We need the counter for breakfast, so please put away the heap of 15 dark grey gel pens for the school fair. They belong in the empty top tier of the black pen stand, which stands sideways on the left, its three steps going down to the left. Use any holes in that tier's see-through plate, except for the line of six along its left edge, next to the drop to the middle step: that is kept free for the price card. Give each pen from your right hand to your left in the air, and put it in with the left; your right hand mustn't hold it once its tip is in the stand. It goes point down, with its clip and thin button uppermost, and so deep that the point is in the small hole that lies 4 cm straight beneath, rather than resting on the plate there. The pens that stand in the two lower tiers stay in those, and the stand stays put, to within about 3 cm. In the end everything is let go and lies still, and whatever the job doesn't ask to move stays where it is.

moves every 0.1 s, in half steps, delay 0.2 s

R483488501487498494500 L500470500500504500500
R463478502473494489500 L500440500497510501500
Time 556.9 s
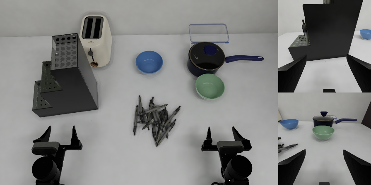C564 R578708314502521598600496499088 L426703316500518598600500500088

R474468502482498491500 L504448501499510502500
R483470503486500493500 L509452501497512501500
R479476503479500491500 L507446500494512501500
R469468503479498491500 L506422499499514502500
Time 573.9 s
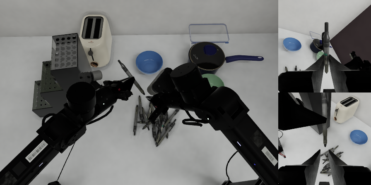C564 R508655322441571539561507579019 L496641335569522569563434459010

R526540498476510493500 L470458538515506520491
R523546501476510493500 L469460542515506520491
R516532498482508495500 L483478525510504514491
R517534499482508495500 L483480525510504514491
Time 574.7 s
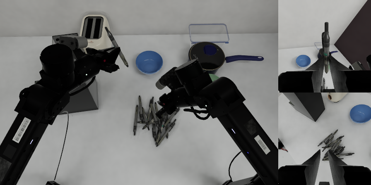C564 R517670324452584526572520566019 L485625349566523572573456447010

R533572505467520485500 L457476536514506519491
R531572504465520484500 L453482534514506519491
R529570503468522483500 L448490528514506519491
R529572503469522482500 L443494524514506519491
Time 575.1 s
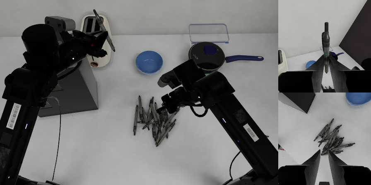C564 R522680325461591516580524555019 L478619356565523573576467443010

R529572503471524478500 L440502518514506519491
R529574503471524478500 L439508512514506519491
R528574502472524477500 L440514508514508519491
R526574501472524477500 L438518506512508518491
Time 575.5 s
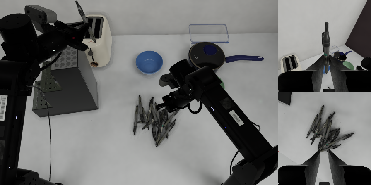C564 R527695327475597502590523537019 L463617361562524575578482440010

R522574500475526476500 L438520509512506518491
R517570497476524474500 L445520511513506516491
R512546496485516483500 L467516509509506511491
R509518494487544487500 L482514519506506506491
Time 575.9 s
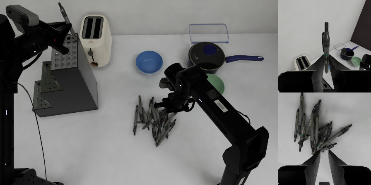C564 R530708328485599491596516521019 L451620363561525575579494438010

R506502494489568488500 L487514527503506502491
R506500494490576486500 L484516530
R508500496492552490500 L489510519
R508500496492544490500 L502506516
